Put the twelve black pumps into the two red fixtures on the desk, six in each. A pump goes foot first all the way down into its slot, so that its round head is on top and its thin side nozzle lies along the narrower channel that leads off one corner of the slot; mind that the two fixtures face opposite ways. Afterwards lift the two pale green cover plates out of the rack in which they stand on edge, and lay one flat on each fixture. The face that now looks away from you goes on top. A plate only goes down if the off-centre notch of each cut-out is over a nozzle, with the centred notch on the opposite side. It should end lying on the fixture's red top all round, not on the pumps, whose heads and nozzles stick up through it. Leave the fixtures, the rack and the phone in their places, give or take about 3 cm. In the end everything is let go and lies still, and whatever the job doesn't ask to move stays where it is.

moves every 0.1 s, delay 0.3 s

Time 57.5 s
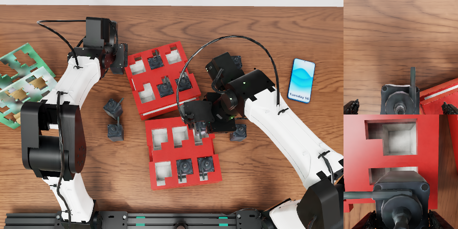C571 R524693304467595500496498600042 L454701367507579561600499490063

R500516500495500497490 L500532498494499501500
R500514500495500497490 L500528498495499501500
R500512500496500498490 L500525497495499500500
R500511500496500498490 L500525496494499500500
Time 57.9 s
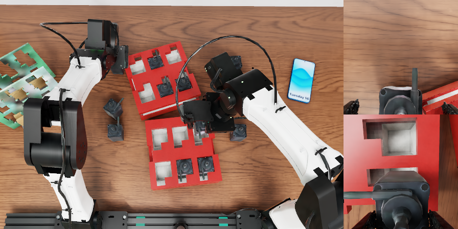C571 R524694304468595499496500600042 L454704368507579561600499490063

R500510500497500498490 L500525495494499501500
R500510500497500498490 L500525495494499501500
R500510500497500498490 L500525495494499501500
R500508500497500498490 L500524494493499500500
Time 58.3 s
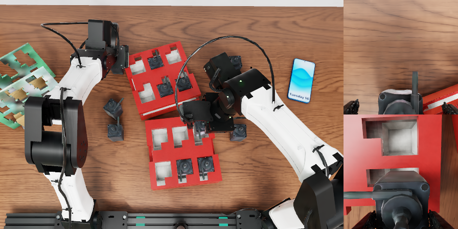C571 R524695304468595498496500600042 L454704369507579561600499490063

R500504500 L500523493493499500500
L500520490493500501500
L500518489494501501500
L500518489494501501500
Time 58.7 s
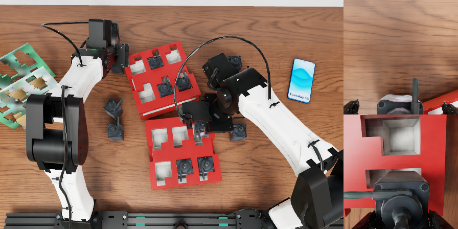C571 R524697304470595496496503600042 L454705371507578562600498491063

L500518489494501501500
L500518489494501501500
L500517489494501501500
L501517489494501501500
L500517489494501501500
R499498501 L500517489494501501500
L500517489494501501500
L500517489494501501500
L500517489494501501500
L500500500500500500500
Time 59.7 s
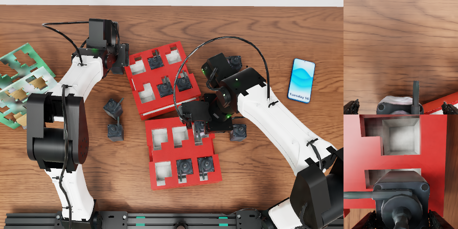C571 R524697304470595496496503600042 L454706371507578562600498492063

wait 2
L500501498
R501507498502500501490 L501487501501500500500
R503514496503501502490 L501473504502500500500
R504523493 L502460502501497500500
R505525492 L503449501500495499500
R505523493 L514447498501492499460
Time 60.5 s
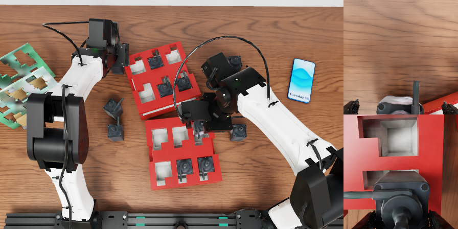C571 R524698305469595497495502600042 L454706371507579561600498492063

R505522493 L525445499504489499460
R505519494 L536449499506488499460
R505517494 L538452497506486498477
R504513494498500499522 L540461493505487497494
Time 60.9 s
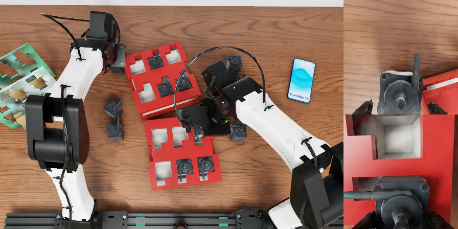C571 R524705304468595499496500600042 L455703364503587548600499496033

R504511494498500499522 L533468492504485498500
R504510494498500499520 L521471498506487498500
R504507494 L513480505507487498500
R504504494 L509490508506488498500
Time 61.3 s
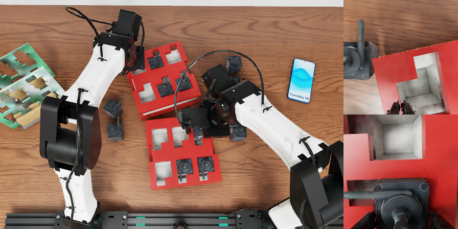C571 R524707304468595500496499600052 L468700357498592540600500504000

R502490498499500499500 L505489510506491499500
R500476502501500500500 L503483512508494499500
R498476506503500501500 L504475513509496498500
R499472505503508501500 L503472513510497498500
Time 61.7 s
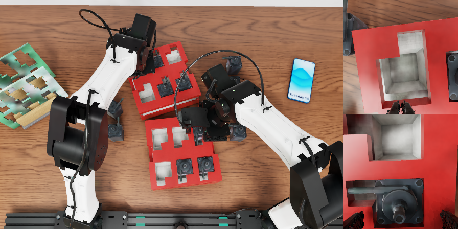C571 R524707304468595499496499600062 L473703354494593536599501514000

R502468499502515501500 L503472514510497498500
R503460498502522501500 L503472514510498498500
R503456497503525502500 L504473513509498498500
R509468485501528500500 L503476510508499498500
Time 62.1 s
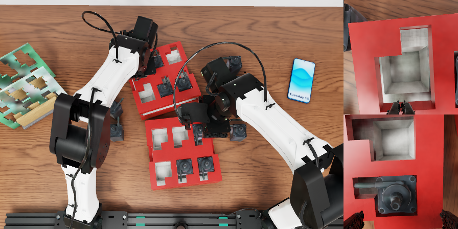C571 R523701305468595499499500600062 L473704353492593535599502516000

R515481473499529499500 L502480506506500498500
R519492465498530498500 L501485504504500499500
R523502461496530498500 L500492502
R524505462496530498500 L500498500
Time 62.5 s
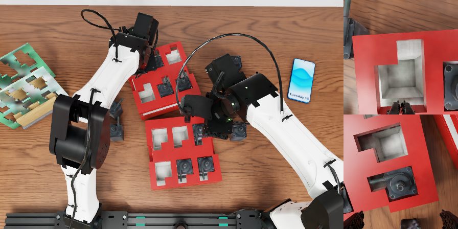C571 R523687303467594511525498597062 L474700356493591540598500518000

R525505464497531498500
R528505466498531498500
R530505469498531498500
R535506480498531497500
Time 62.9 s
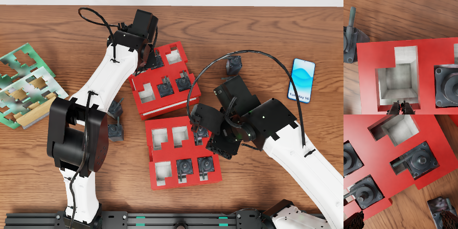C571 R528686293471594516547500588062 L474698357493590542598499518000

R537506490498531497500
R535507506498530497500
R532507518498530497500
R527508526498529497500
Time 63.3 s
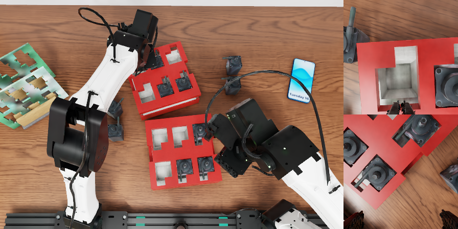C571 R535684285475594523570501571062 L474698357493590542598499518000

R523506531498528498500
R520501536500528499500
R519499537502528499500
R517508533502528499500
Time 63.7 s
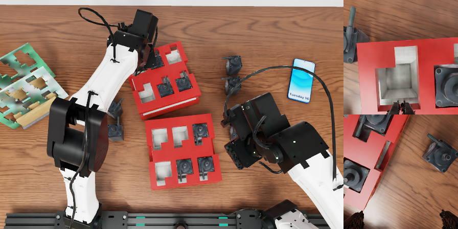C571 R543686290485596525588501547062 L474698357493590542598499518000

R517516529502529499500
R515524519501528498500
R513529509499526498500
R512531499497522498500
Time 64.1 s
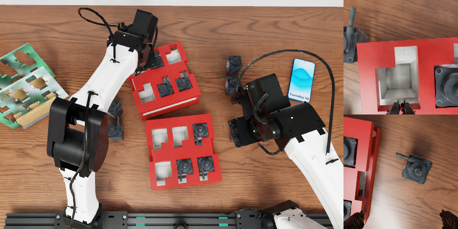C571 R547687303492595529598502522062 L474698357493590542598499518000

R511531495497516497500
R510526495498510497500
R509524494498506497500
R508522494498503497500
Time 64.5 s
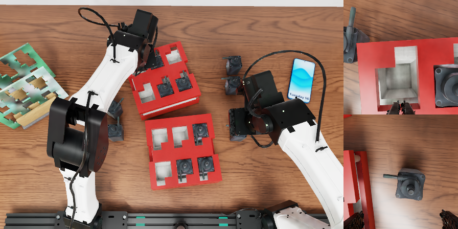C571 R549692308498595531600503499062 L474698357493590543598499518000

R507521493498502497500
R507520493498502497500
R507520493498502497500
R507520494497502496500
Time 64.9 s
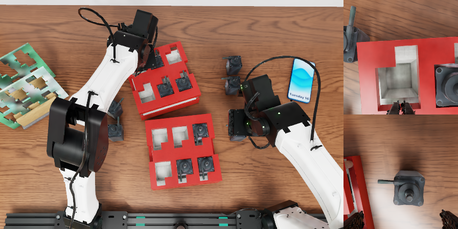C571 R549697309499595532600503493063 L474698357493590542598499518000

R507517493497501496500
R507514493498501497500
R507511493498501497500
R507510494499501497500
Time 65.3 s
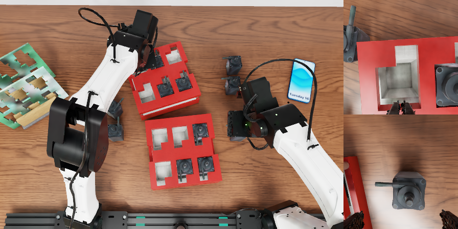C571 R549700309500595531600503492063 L474698357493590542598499518000

R507510494499501497500
R507510494499501497500
R505507495
R503503498
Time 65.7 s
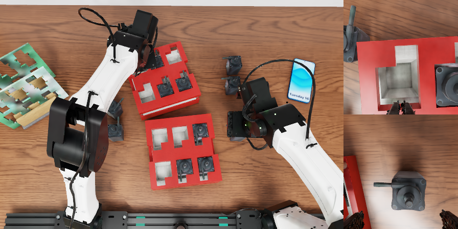C571 R550701309500595531600502492063 L474698357493590542598499518000

R502501499
hold
hold
hold
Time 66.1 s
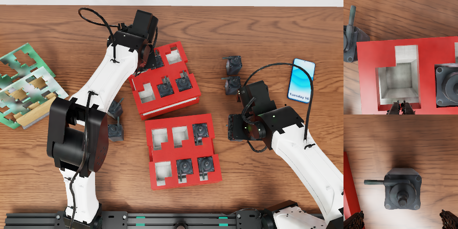C571 R551703307503596529600500492063 L474698357493590542598499518000

R499498501
R499498501
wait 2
R500508498500501500513 L501509502
R500517495500503500513 L502518503
R501523492499503500506 L503524503
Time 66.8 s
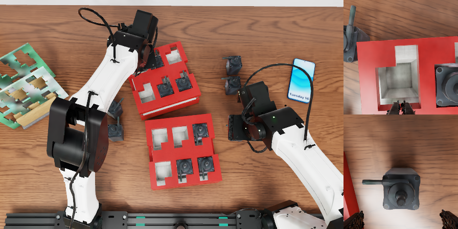C571 R551703307503595530600499491063 L474698357493590542598499518000

R502524494498502500500 L501530501
R501521500 L500531500
R500521504 L499531499497500501500
R501518502496501499500 L503527500497500501500
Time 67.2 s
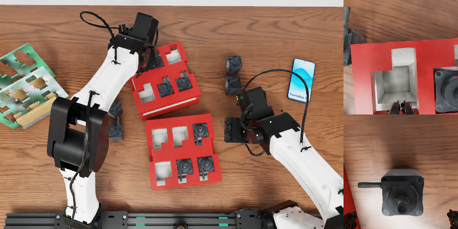C571 R551708307503595531599501490075 L474700357494589544598498518000

R502513498496501499500 L506524500496500501500
R502508497497501499500 L509521501496499501500
R502507497497501499500 L510519503496499501500
R502507497497500499500 L509516505497498501500
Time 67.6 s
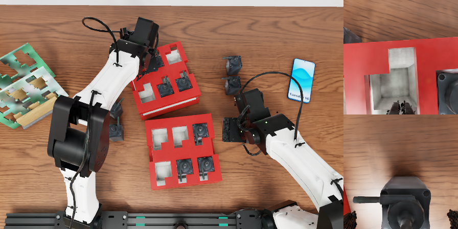C571 R550712308502595532599501489075 L475704357494589545598498517000

R502507497497500499500 L509511507
R502506497 L508510508
R501504498 L510510508
R501502499 L512510508
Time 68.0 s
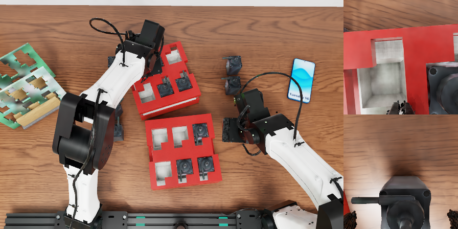C571 R551713308503595531599501489075 L478706357494590543599499517000

L514509508
L516510508
L517509509
L519509509500502497500
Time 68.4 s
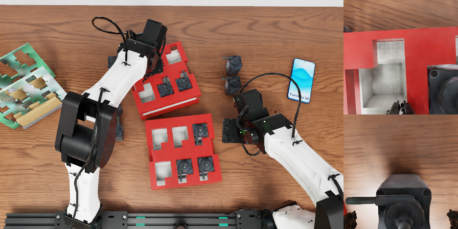C571 R551714307503595530599500489075 L478706357491590543598501519000

L521509509500502497500
L523509509500502496500
L525509509500502496500
L525509509500503495500
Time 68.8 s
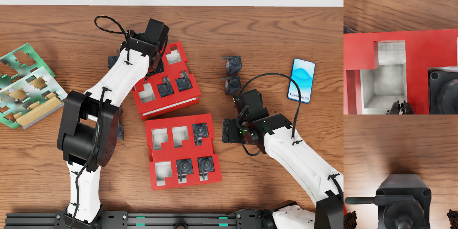C571 R551714307503595530599500489075 L478706357488590542598503520000

L525509509500503494500
L525509508500503494500
L525510508500503494500
L524510508500503494500
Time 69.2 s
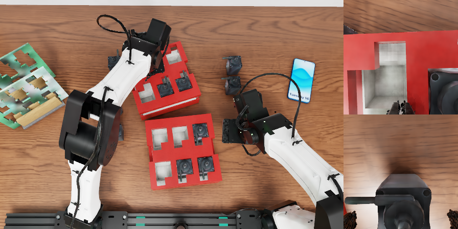C571 R551714307503595530599500489075 L478706357486590542598506521000

L525510508500503493500
L523509505499503493500
L522509504499503493500
L520508502499503494500
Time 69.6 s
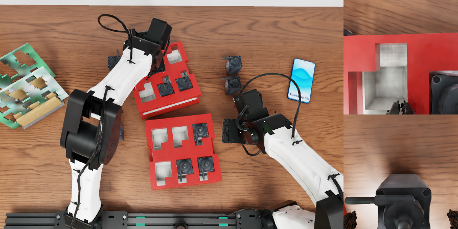C571 R551714307503595530599500489075 L478706358485589543598506521000

L518508500498503494500
L518508500498503494500
L518508500498503494500
L517508499498503494500
